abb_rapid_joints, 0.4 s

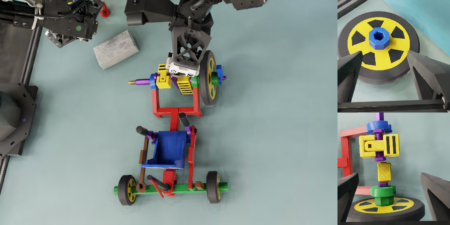R joints -17 5 21 17 38 -26, 96 -29 133, -3 47 -88, 100 -4 -5, 67. L joints 26 17 34 54 76 -147, 268 290 80, 60 62 -51, 74 -67 5, 48. Camera -244 -205 707, 34 29 -89, 10 -96 -27
T_ROB_R: MoveAbsJ [-16.6,4.7,21.0,16.6,38.3,-25.6], vmax, fine, tool0;
T_ROB_R: g_MoveTo 67.2;
T_ROB_L: MoveAbsJ [25.6,17.2,34.0,54.2,76.4,-146.7], vmax, fine, tool0;
T_ROB_L: g_MoveTo 48.1;

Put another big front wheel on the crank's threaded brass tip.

T_ROB_R: MoveAbsJ [-15.2,6.5,18.8,18.4,37.9,-26.8], vmax, fine, tool0;
T_ROB_L: MoveAbsJ [26.0,18.9,35.5,55.6,75.8,-147.2], vmax, fine, tool0;
T_ROB_L: g_MoveTo 47.3;
